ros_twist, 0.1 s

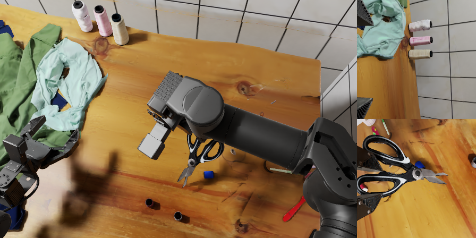R 470 -53 168, 8 -29 -95, 50 84 -21, 40. L 480 336 124, 94 -24 -26, -25 -97 -3, 108. Camera 150 -49 949, 41 5 -91, 12 -99 0

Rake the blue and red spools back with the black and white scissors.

right_twist: {linear: {x: 0.008, y: -0.007, z: -0.075}, angular: {x: 0.50, y: 0.38, z: -0.70}}
right_gripper: {position: 0.026}
left_twist: {linear: {x: 0.000, y: 0.000, z: 0.000}, angular: {x: 0.00, y: 0.00, z: 0.00}}
left_gripper: {position: 0.108}
